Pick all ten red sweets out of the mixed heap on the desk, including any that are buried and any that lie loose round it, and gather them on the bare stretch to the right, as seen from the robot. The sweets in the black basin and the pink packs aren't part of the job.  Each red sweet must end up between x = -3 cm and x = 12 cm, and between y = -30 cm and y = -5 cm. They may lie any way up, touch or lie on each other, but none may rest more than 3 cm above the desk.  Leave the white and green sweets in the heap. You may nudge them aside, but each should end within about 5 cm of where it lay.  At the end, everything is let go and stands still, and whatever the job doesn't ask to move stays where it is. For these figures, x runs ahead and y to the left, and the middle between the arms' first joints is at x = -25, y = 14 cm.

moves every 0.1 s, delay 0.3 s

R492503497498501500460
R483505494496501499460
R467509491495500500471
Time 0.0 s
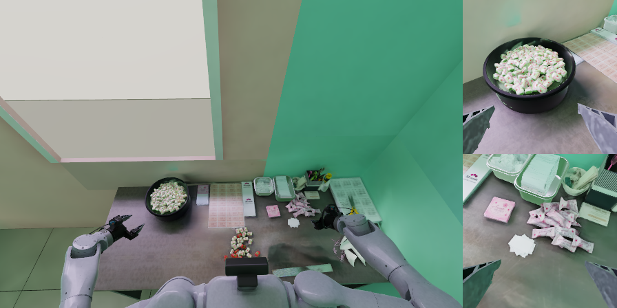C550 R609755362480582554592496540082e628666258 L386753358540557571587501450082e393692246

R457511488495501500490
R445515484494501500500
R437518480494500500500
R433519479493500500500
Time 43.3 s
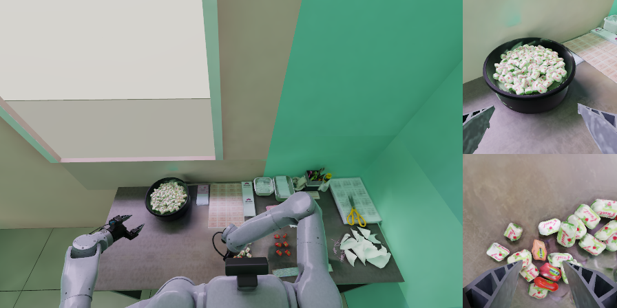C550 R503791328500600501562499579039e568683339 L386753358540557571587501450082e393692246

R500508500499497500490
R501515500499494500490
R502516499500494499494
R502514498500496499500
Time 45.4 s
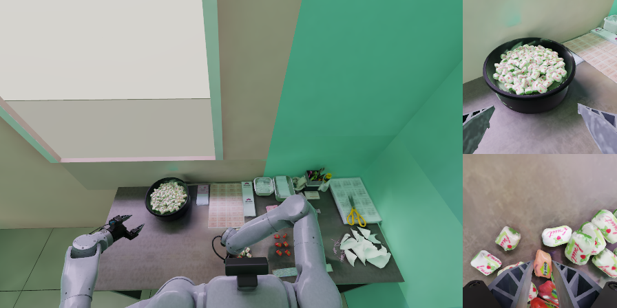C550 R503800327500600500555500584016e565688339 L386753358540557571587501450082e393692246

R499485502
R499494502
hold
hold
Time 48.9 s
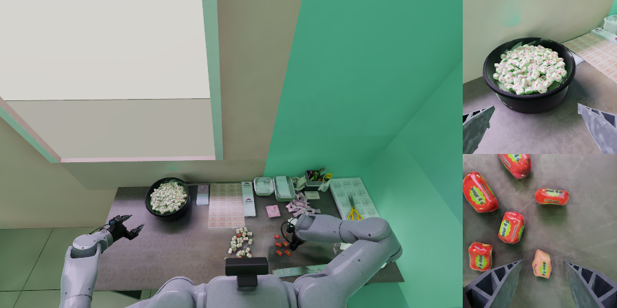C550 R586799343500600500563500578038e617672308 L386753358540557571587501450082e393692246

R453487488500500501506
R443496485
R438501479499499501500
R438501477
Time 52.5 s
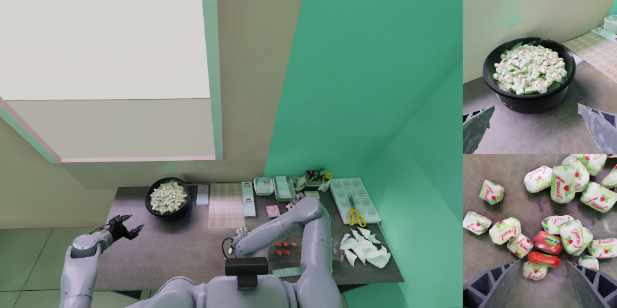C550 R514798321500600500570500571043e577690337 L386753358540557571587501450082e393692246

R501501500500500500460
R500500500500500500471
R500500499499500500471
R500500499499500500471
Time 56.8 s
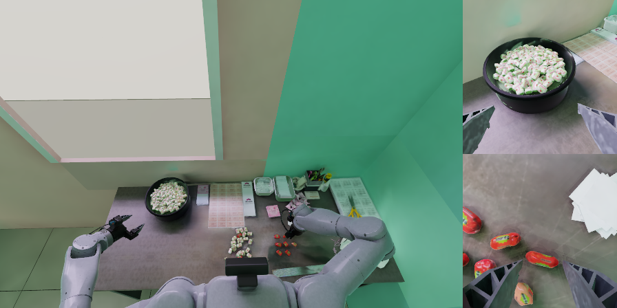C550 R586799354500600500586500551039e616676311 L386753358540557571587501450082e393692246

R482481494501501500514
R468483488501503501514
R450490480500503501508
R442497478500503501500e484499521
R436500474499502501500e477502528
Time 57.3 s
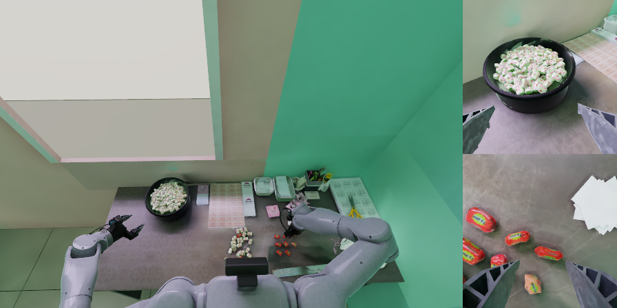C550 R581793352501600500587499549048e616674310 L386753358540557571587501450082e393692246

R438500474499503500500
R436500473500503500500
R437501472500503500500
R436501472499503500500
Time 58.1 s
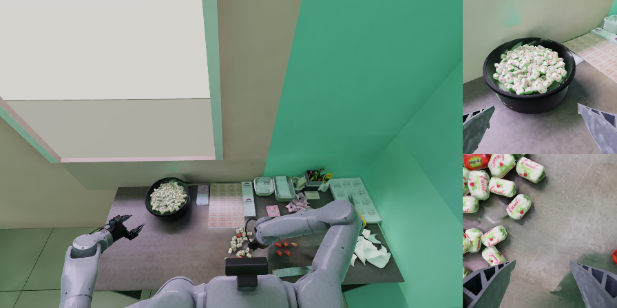C550 R535791335501600501594499533053e597679329 L386753358540557571587501450082e393692246

R470500486499503501500
R480500492500503500500
R485500494500502500500
R493501496
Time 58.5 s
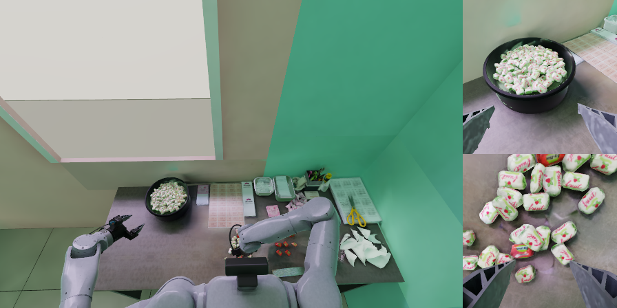C550 R516791327500600500596500527053e584686335 L386753358540557571587501450082e393692246

R498500498
hold
hold
R500507500500500500491
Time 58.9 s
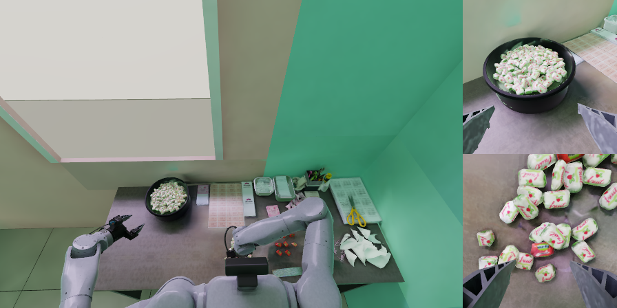C550 R512791325500600500597500525053e579688336 L386753358540557571587501450082e393692246

R500515500500500500491
R500518499500500499495
R500517498
R499513498
R500511498
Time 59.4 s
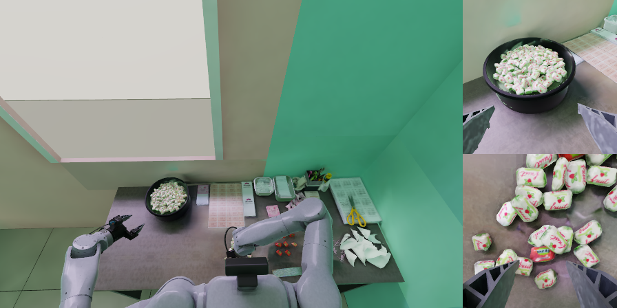C550 R512795326500600500597500524045e579690336 L386753358540557571587501450082e393692246

R500507499
R501505499
R500503500500499501460
R500502500500499500460
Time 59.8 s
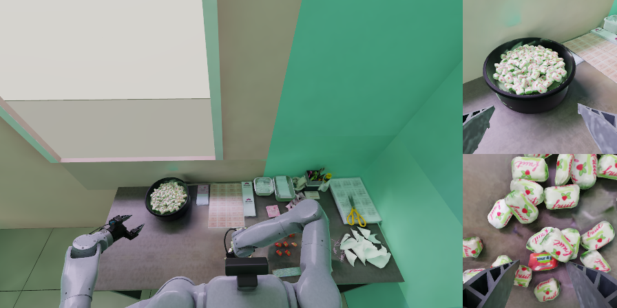C550 R511800325500600500597499525045e577693336 L386753358540557571587501450082e393692246

R501501500500500500471
R501500500500500500473
R501500500500500500473
R501501500500500500473
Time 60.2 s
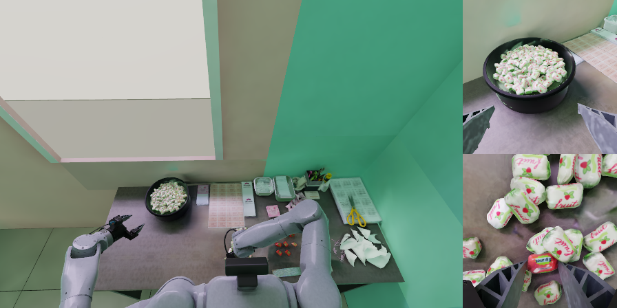C550 R511801325500600500597500525028e577694336 L386753358540557571587501450082e393692246

R501493500
R501485500
R499478500
R498476501
R499485501
R499494501e504501498
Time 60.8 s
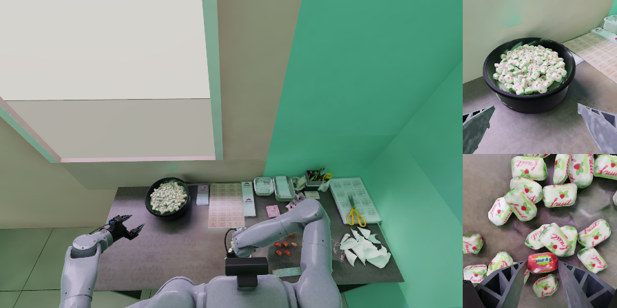C550 R512797325500600500597500525028e578692336 L386753358540557571587501450082e393692246

Re503504498
R499499498
hold
hold
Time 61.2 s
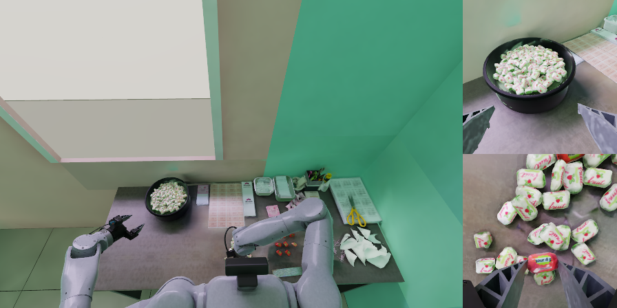C550 R512792326500600501597500525028e579690336 L386753358540557571587501450082e393692246

hold
hold
hold
hold
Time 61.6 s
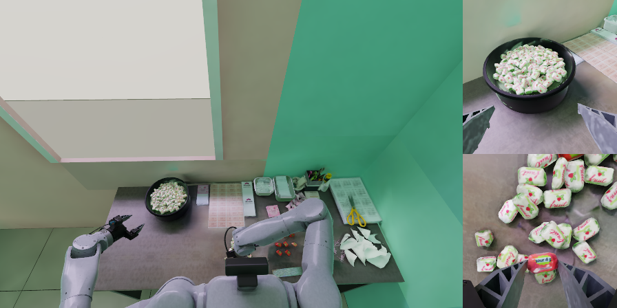C550 R512792325500600500597500525028e581690336 L386753358540557571587501450082e393692246

R509500503500501500490
R519500507500503500490
R534500512500505500490
R544500515500505500490
R556500519500506499490
R562500522500507499490
R564500523500508500490
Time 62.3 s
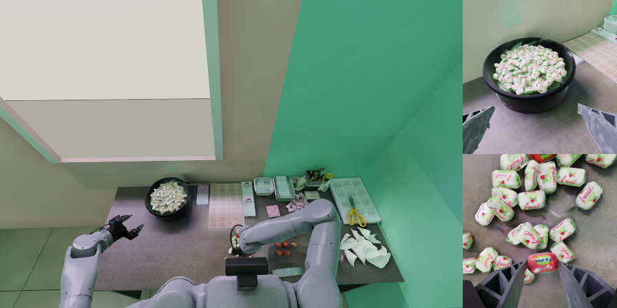C550 R520792328499600500598501522028e589687332 L386753358540557571587501450082e393692246

R564500523500508500490e545493460
R566500524501508499490e540495459
R565500523501509500490
R565500522500509500490
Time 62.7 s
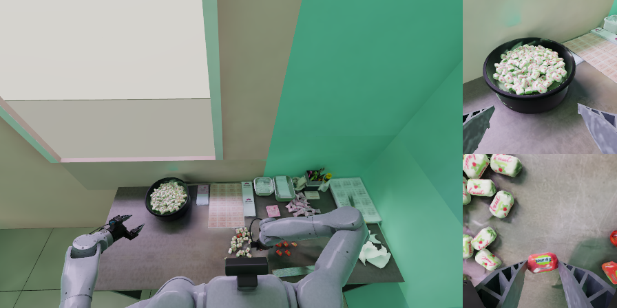C550 R544792336500600499599500516028e606682321 L386753358540557571587501450082e393692246

R566500523500509499490
R565500524501508499490
R565500523501508500490
R554505518500507500490
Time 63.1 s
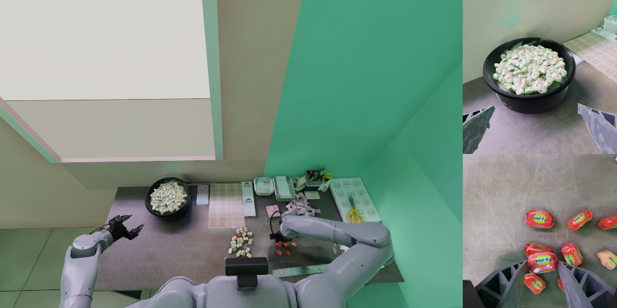C550 R569792344500600499600500507028e619680307 L386753358540557571587501450082e393692246

R544511514500507499490
R524517507500505499490
R511521502500504499490
R502516499
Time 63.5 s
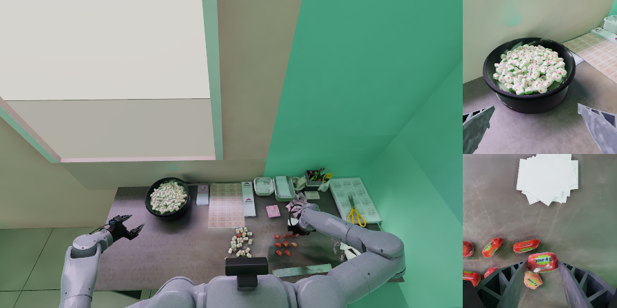C550 R592793353499600500600501498028e623680300 L386753358540557571587501450082e393692246

R501510499
R500504500500500500514
R501502500500500500512
R501501500500500500509
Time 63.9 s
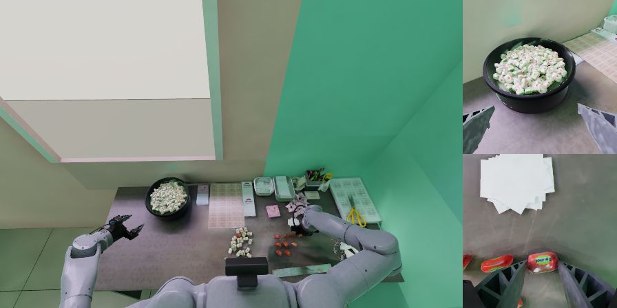C550 R596800354500600500600500493028e622682302 L386753358540557571587501450082e393692246

hold
hold
hold
R500491500
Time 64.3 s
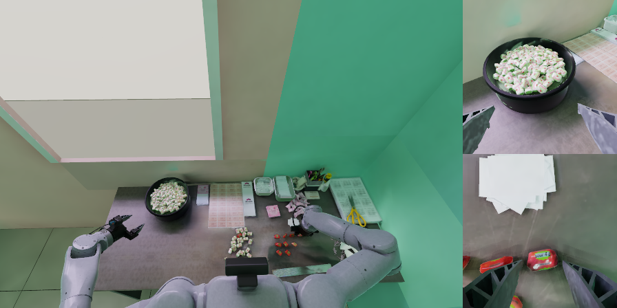C550 R596800354500600500600500493039e622682302 L386753358540557571587501450082e393692246

R499481500
R481477502500502501507
R465477503501505501507
R444486503501505500500
R432495502500505500500
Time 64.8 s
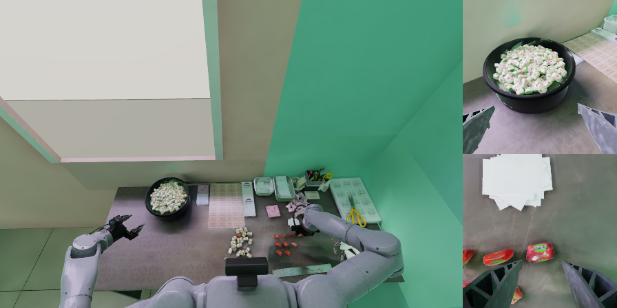C550 R595796353501600499600499492040e622681301 L386753358540557571587501450082e393692246

R425499500500505501500
R426500499500506501500
R426500497499506500500
R425500498499507500500e464521534
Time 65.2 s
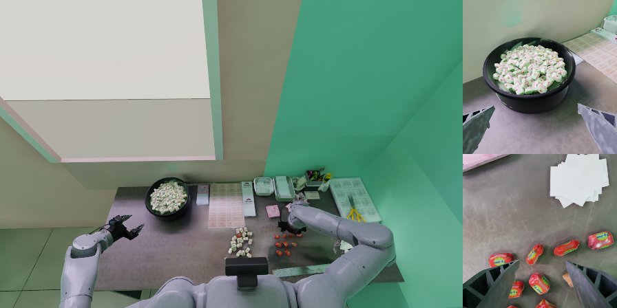C550 R574791354501600500598500481045e617680309 L386753358540557571587501450082e393692246

R424500498500507501500e462527530
R425502497499508501500
R433502496499507501500
R440500498500507501500e463529515
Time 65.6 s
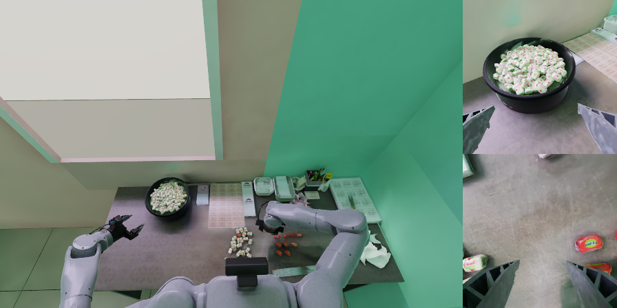C550 R545791355501600501595499468045e604685323 L386753358540557571587501450082e393692246

R455500498500507500500e473531506
R462502496499507501500
R475502496499506501500
R482500498499505501500e490516499
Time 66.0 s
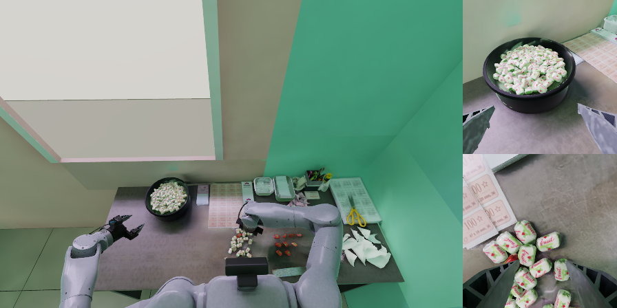C550 R521791355501600501590500457045e589694331 L386753358540557571587501450082e393692246

R492500499e496514497
R495501498
hold
hold
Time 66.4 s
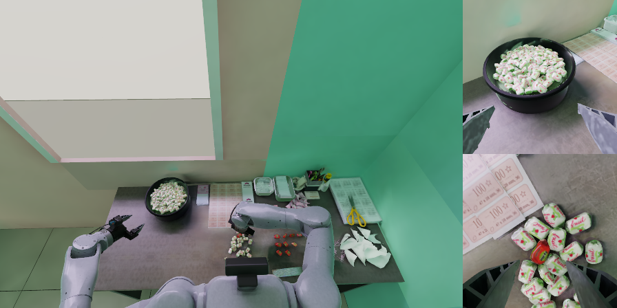C550 R512791355500600500586500450045e583701332 L386753358540557571587501450082e393692246

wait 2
R500507500500500500492
R500514500500500500492
R500515498500499500495
R500513498e498514495
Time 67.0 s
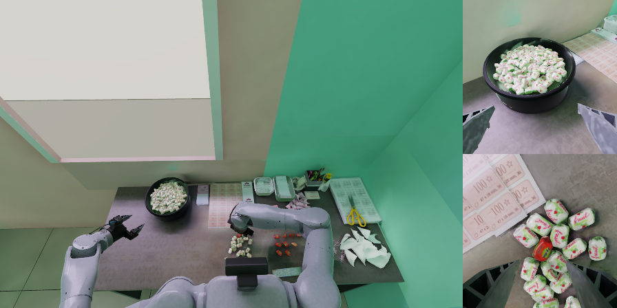C550 R512792354500600500586500449044e583703332 L386753358540557571587501450082e393692246

R500510499e499514494
R499509497
R500506498
R499504499
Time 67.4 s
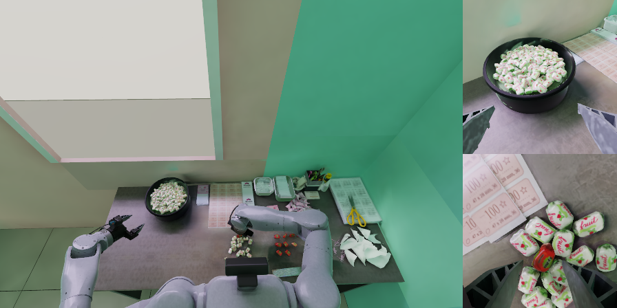C550 R512797355500600501586500450038e582706331 L386753358540557571587501450082e393692246

R499504500
R500504500
R500503499
R500502499
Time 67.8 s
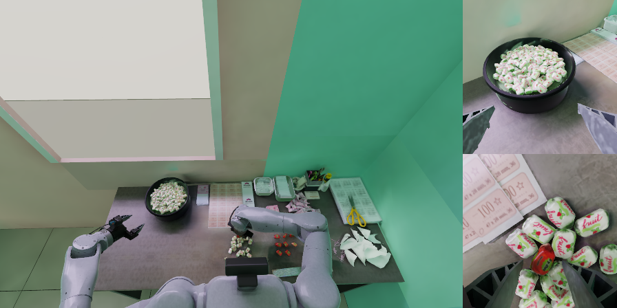C550 R512799354500600500586500449038e582708330 L386753358540557571587501450082e393692246

R500502500500500500463e500506497
R500501500500500500463e500505497
R499501498499500500478
R500500499500500500480
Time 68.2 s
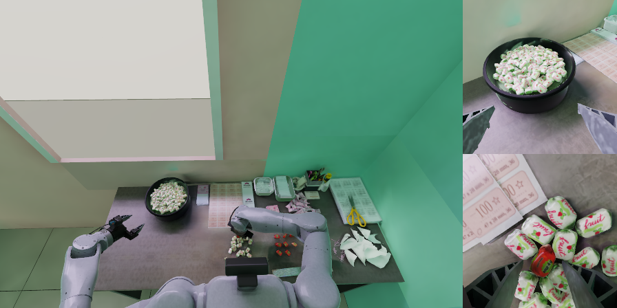C550 R512800354500600500586500449030e581709329 L386753358540557571587501450082e393692246

R501500500500500500480
R501500500500500500480
R501493500
R500487500
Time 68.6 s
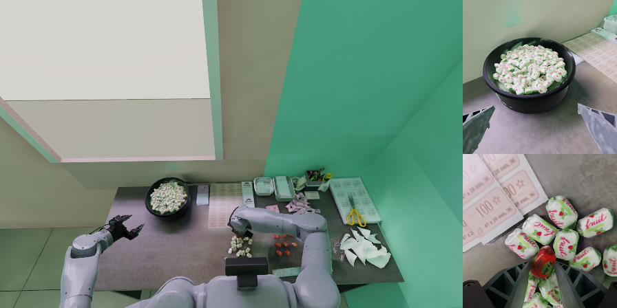C550 R511800354500600500586500449021e581709329 L386753358540557571587501450082e393692246

R499480502
R499478502
R500486502
R500494502
R500498501
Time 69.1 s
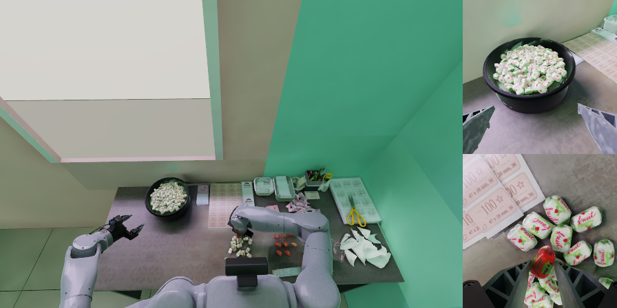C550 R512795354500600499586500450021e582708329 L386753358540557571587501450082e393692246

hold
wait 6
R510500497500498500490
R520500494500495500490
R535501491500494499490
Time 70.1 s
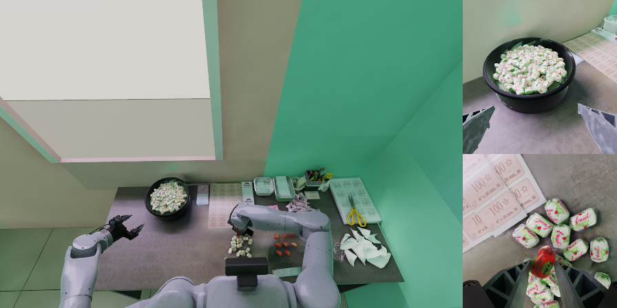C550 R512793354500600500586500449021e584706329 L386753358540557571587501450082e393692246

R545501488500493499490
R557501485500492500490
R564501483500492500490
R568501482500493499490
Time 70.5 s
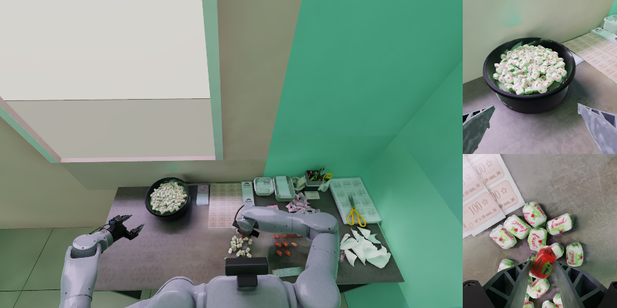C550 R521792351500600500590500456021e592704326 L386753358540557571587501450082e393692246

R567501482500492499490
R567500481500492499490
R568500481500492499490
R568500480500493499490
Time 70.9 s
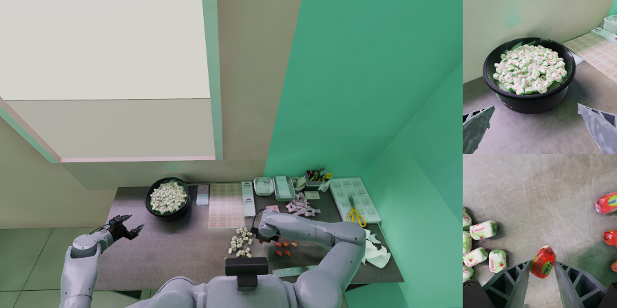C550 R544793344499600500595500469021e610698313 L386753358540557571587501450082e393692246

R568500480500494499490
R556505482499494500490
R546509485499495500490
R529515491499495499490
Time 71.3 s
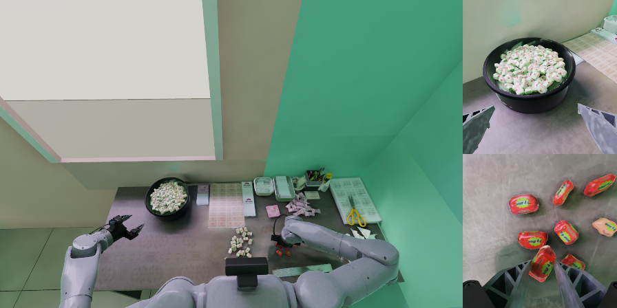C550 R570792337500600501599500483021e624690295 L386753358540557571587501450082e393692246

R516519494499496499490
R504515496
R501510497
R500506499500499500519
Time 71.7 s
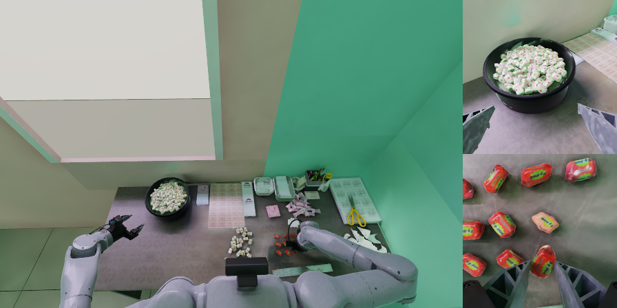C550 R585796333500600501600500492021e628686284 L386753358540557571587501450082e393692246

R501503499500500500519
R501502498499500500515
R501502499
R501501499
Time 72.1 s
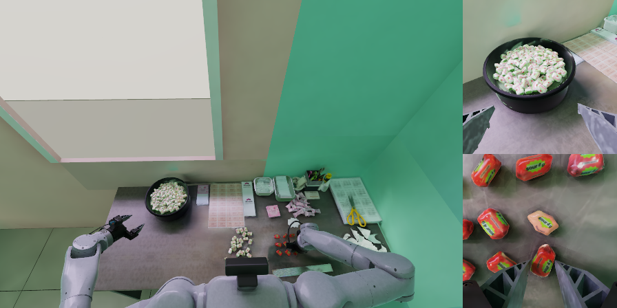C550 R586799332500600501600500494030e627687285 L386753358540557571587501450082e393692246

hold
hold
R500494499
R500487500
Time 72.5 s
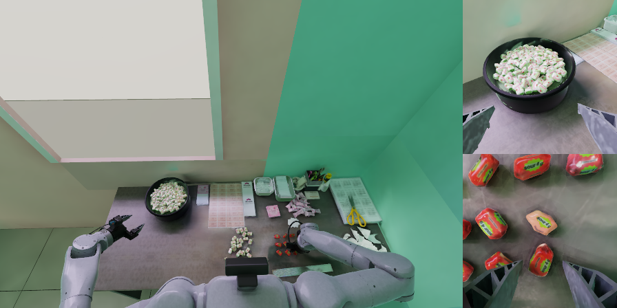C550 R586800332500600500600500493039e627687285 L386753358540557571587501450082e393692246

R500475506501500500522
R500467510501500500522
R501468524502500500512
R503473534
R503481534
